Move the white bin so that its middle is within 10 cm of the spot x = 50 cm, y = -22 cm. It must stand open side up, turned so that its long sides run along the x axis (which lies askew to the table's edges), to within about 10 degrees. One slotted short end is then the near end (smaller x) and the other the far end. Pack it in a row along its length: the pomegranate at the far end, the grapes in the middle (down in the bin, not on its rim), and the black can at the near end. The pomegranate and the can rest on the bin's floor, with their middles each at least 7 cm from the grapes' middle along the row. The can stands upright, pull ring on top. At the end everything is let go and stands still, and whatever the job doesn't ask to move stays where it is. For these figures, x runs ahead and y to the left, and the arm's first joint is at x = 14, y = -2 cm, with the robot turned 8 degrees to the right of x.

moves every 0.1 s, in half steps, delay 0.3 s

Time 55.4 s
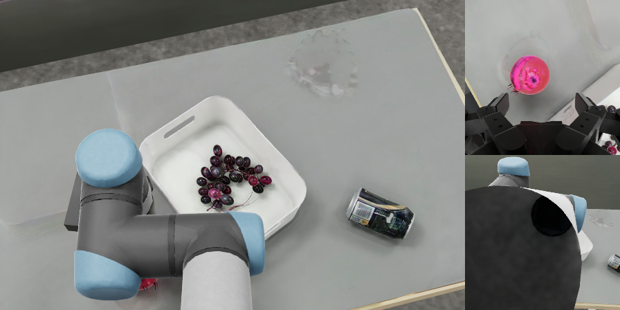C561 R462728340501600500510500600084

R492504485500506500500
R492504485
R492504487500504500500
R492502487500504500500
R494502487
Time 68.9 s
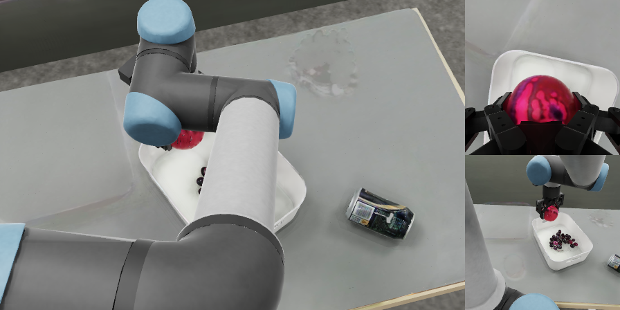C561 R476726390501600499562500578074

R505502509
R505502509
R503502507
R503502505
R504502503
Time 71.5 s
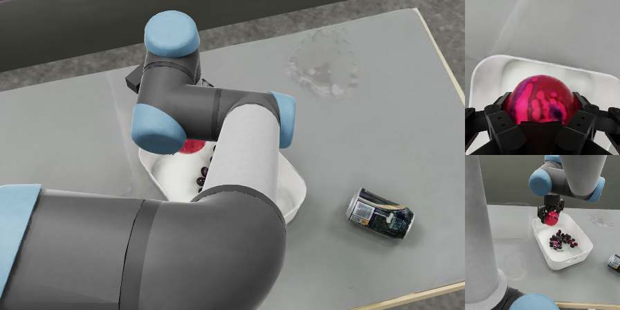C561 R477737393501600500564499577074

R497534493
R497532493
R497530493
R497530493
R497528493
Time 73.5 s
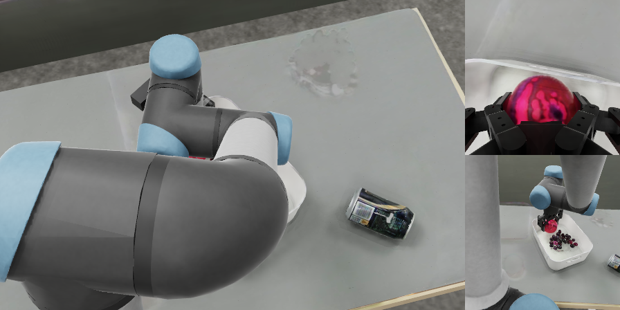C561 R477749393501600500564499577074

R497514493
R497514493
R497512493
R497510493
R497508491
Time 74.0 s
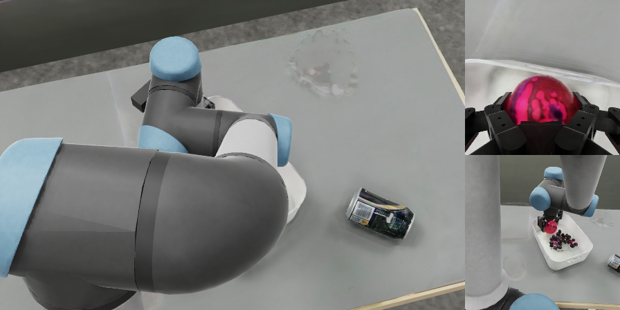C561 R477750393501600500564499577074

R497506491
R497506493
R497504495
R498502498
hold
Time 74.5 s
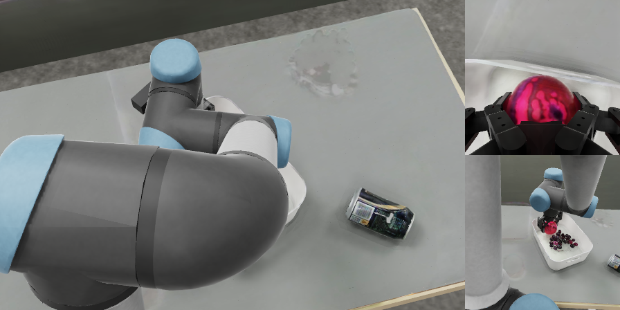C561 R477751393501600500564500577074

hold
R500498500500498500514
R500498500500498500511
R500498500500498500511
R500498500500498500511
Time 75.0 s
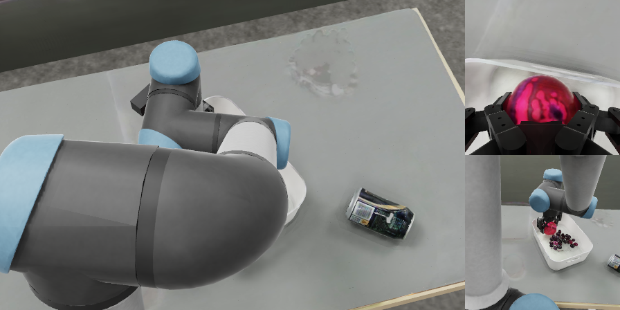C561 R476751392501600500564500577074

R500498500500500500508
hold
hold
hold
hold
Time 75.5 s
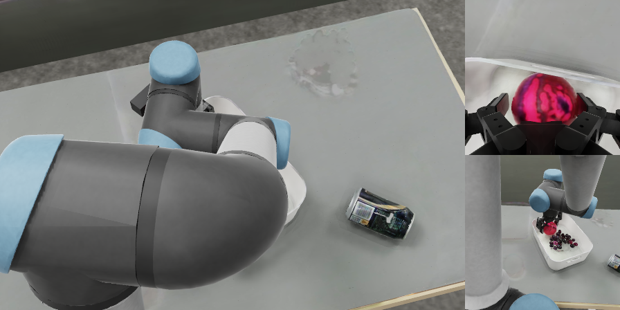C561 R476752392501600499563500578085

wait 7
R504474501500498502500
R506448501501498504500
R521414495505496509500
R536388491508494513500
R566382480511492518500
R594384470515492523500
R592414468513492520500
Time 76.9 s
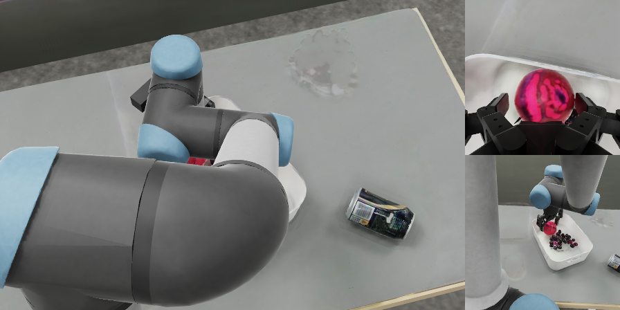C561 R478744392498600500562501578085

R582444468510494516500
R567468472508494513500
R557482475507496509500
R552490478505496509500
R550494480505496509500
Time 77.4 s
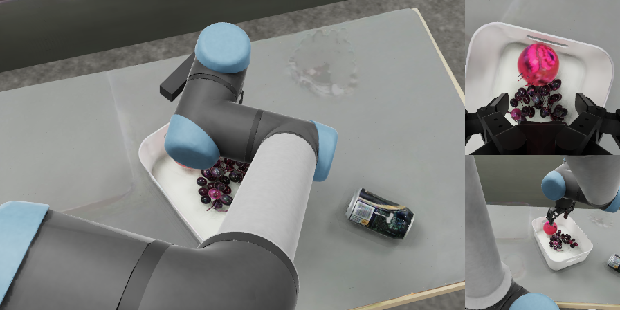C561 R490730388489599507559502581085

R548496479503498509500
R544498481503498507500
R542500480503498507500
R542502480503498507500
R544502481503498509500
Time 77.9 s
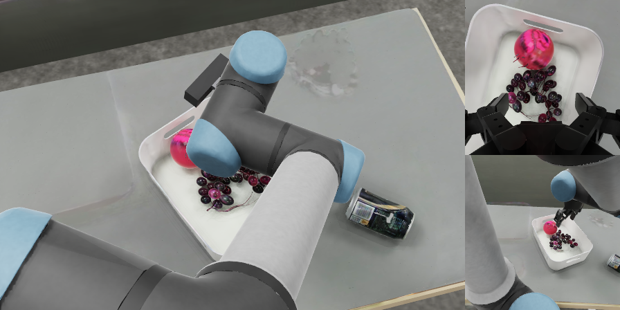C561 R497728386484598509558502582085

R546504481503496509500
R546504479503496509500
R546504479505496509500
R546504479505498509500
R544504481505498507500
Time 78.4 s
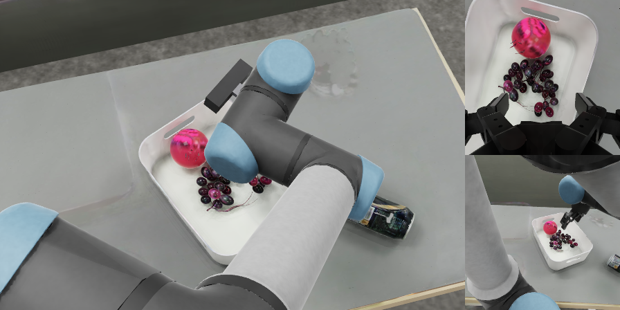C561 R504728383480597511556502583085

R544504481503498507500
R544504481503498507500
R544504481503498509500
R544506481503496509500
R546506479505496509500
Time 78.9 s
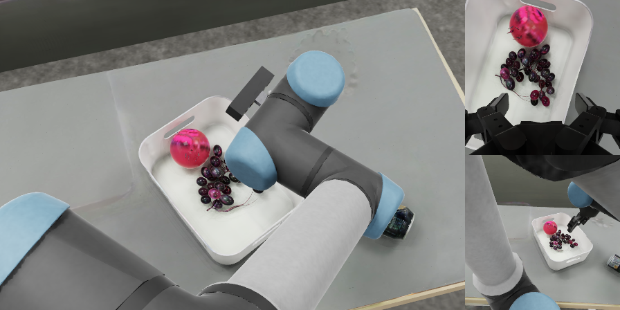C561 R511728381477596513555502583085

R546506479505496509500
R546506479505498509500
R544504481503498509500
R544504481503498509500
R544504481503498507500
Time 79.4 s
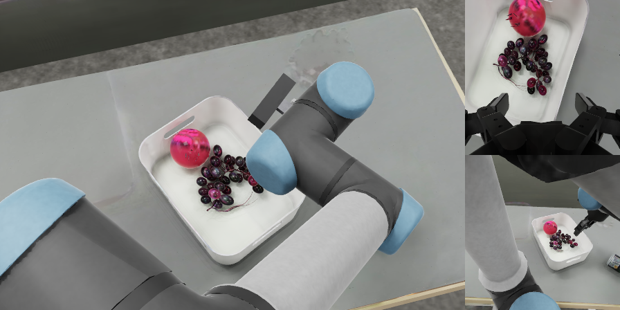C561 R517728379473595514554502584085

R546504481505498507500
R545504483505496507500
R547504483505496509500
R547504483505496509500
R547504483505498509500
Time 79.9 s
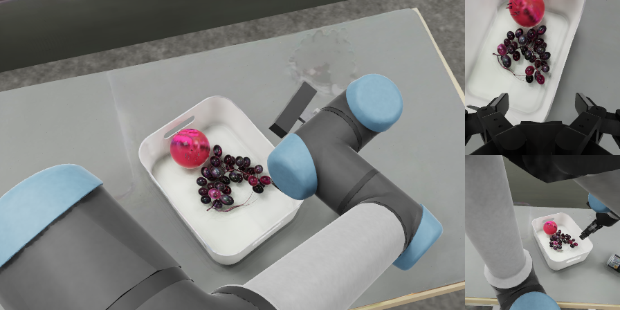C561 R523728376470594516553502585085

R547504483503498509500
R547504483503498509500
R547504483503498507500
R547504483505498507500
R547504483505496507500
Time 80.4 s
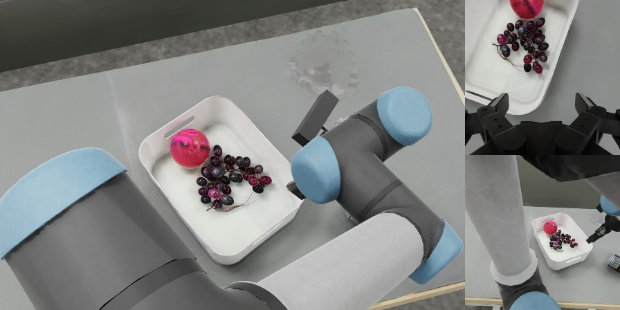C561 R531729373465592518551503586085

R547504483505496509500
R547504483505496509500
R549504483505498509500
R547504485505498509500
R547504485505498509500
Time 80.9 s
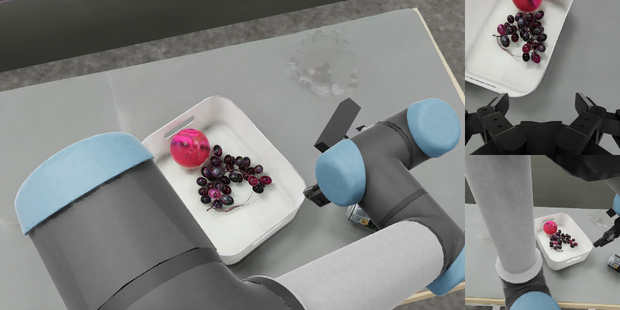C561 R537729371462590519549502587085

R547504485505498509500
R547502483503498507500
R547502483503498507500
R547502483503496507500
R547504483505496509500
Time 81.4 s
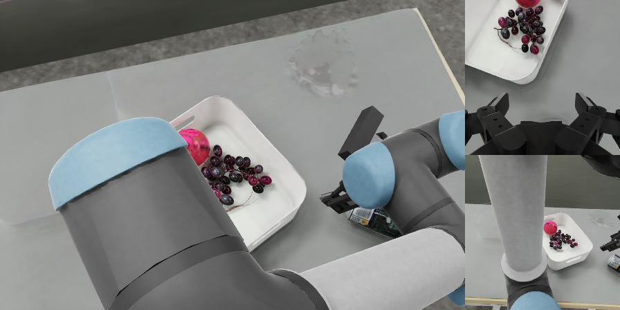C561 R544729369458588521548502588085

R549504483505496509500
R547504483505498509500
R547504483505498509500
R547504483505498509500
R547504483505498509500
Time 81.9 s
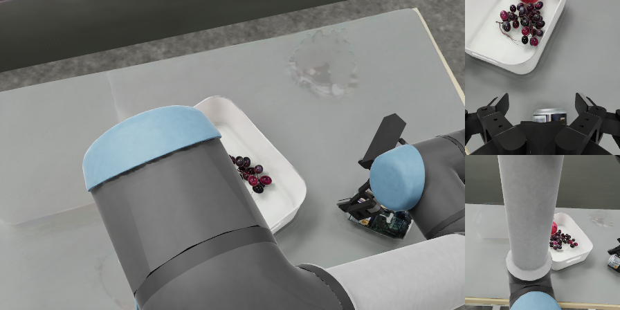C561 R551729366454586522546502589085

R547504483505498507500
R548504481505498507500
R550504482505498507500
R550504482505496509500
R547504483505496509500
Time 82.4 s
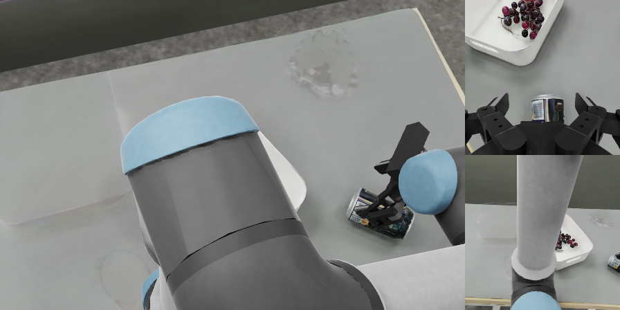C561 R558729364451584523545502589085

R547504483505496509500
R545504483505498509500
R545504483505498509500
R545504483505498507500
R543504485503498507500
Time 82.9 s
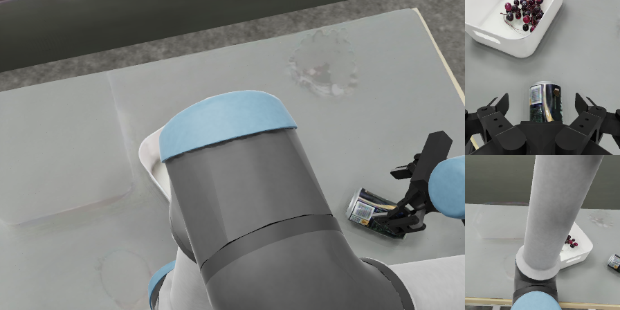C561 R565729361447581524544501590085

R541504486503498507500
R539504486503498507500
R534504487503498507500
R532504487503498507500
R526504490
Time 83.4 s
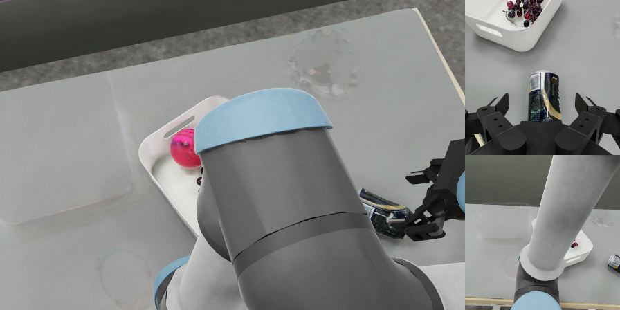C561 R571729359444579525543501590085

R524504492
R522504491
R520504491502498502500
R520504491
R517504493501498504500
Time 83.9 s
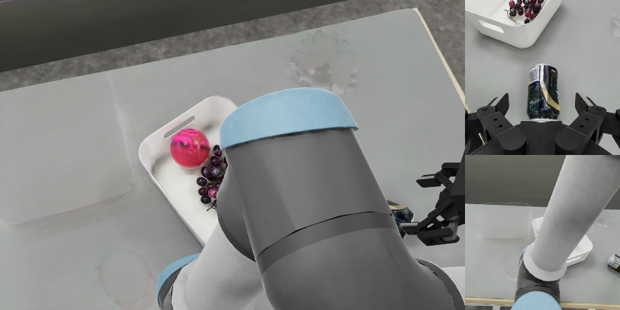C561 R575729358442577526542501591085

R517504493
R515504492
R513504494
R513504494
R511504494502500502500
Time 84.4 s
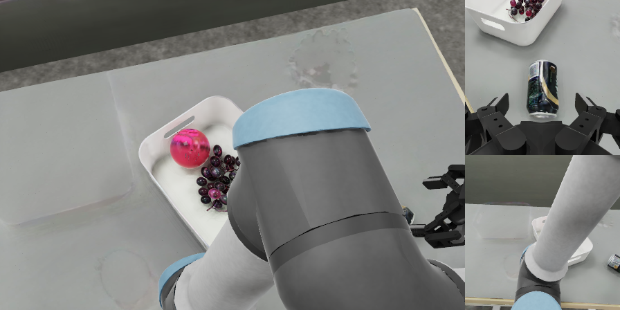C561 R577729357441577526541501591085

R511504494
R511504494
R511504496
R511504496
R511504496502500502500
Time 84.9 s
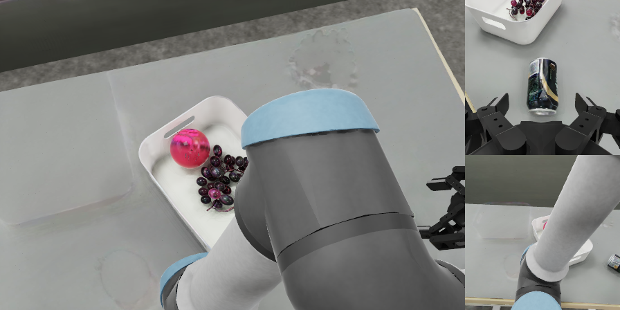C561 R579729356441576526541500591085

R511504496
R509504495
R509504495
R509504495
R509504495502500502500
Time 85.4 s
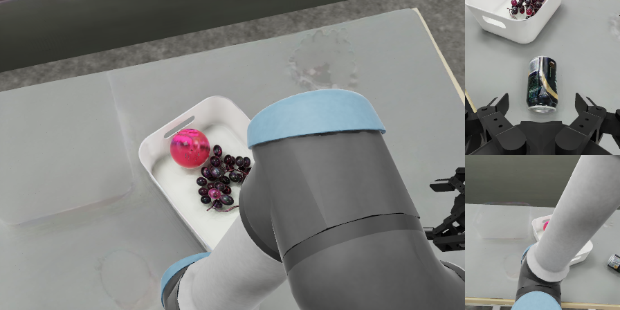C561 R580729356440576527541500591085

R507504497
R505504497
R504504499
R502504498
R502504498
